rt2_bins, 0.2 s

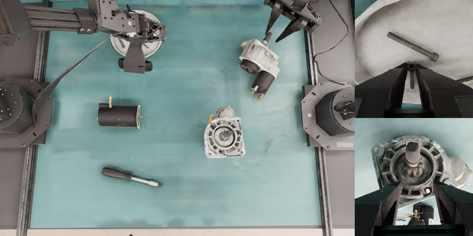R 222 -272 94, -40 35 -85, -52 -85 -10, 31. L 259 108 16, 37 -2 -93, 8 100 1, 7. Camera -164 13 799, 19 -2 -98, 1 -100 2

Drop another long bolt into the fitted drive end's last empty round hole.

0 128 128 128 128 128 128 142 128 129 129 128 127 128 255
